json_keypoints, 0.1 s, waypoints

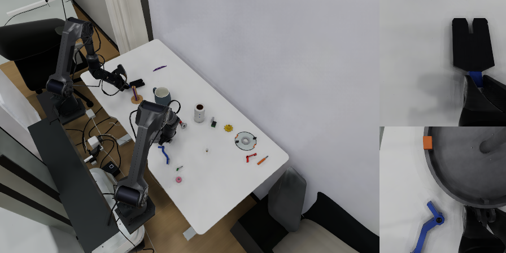R 302 -48 16, -5 20 -98, 95 33 2, 22. L 323 394 24, 58 -10 -81, -16 -99 1, 16. Camera -2 -611 1095, 34 43 -84, 78 -62 0
{"right": {"points": [307.9, -71.7, 133.4, 282.4, -55.0, 15.5, 322.1, -41.3, 16.3]}, "left": {"points": [253.7, 405.8, 121.5, 320.5, 376.5, 24.5, 326.1, 412.0, 24.3]}}

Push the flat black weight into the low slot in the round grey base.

{"right": {"points": [307.1, -71.7, 131.6, 291.8, -52.5, 13.8, 310.7, -45.9, 14.1]}, "left": {"points": [263.4, 415.4, 178.5, 338.5, 401.3, 85.3, 341.6, 421.0, 87.1]}}
